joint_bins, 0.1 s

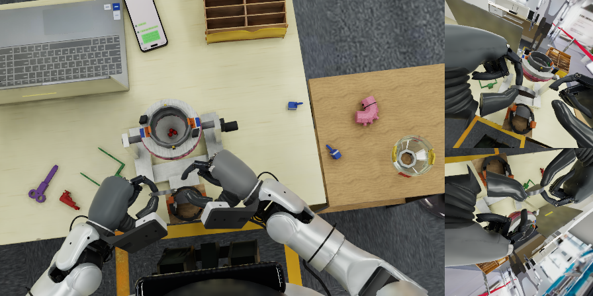R joints -8 -15 46 -92 29 -5 -9, 281 10 231, 3 95 -31, 98 3 18, 22, tips 67 96 114, 65 118 142, 46 91 76, 21 106 83, 1 113 79. L joints 2 19 -43 -104 -38 9 9, 270 72 213, 14 -74 -65, -98 -2 -20, 5, tips 58 -116 84, 55 -127 120, 32 -104 59, 13 -114 66, -8 -116 61. Camera 140 -43 1233, 20 -2 -98, -12 -99 0

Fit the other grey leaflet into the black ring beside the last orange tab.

128 121 125 136 118 133 117 93 129 127 130 129 129 129 128 128 128 128 128 128 128 128 128 130 122 122 136 109 134 135 0 128 128 128 128 128 128 128 128 128 128 128 128 128 128 128
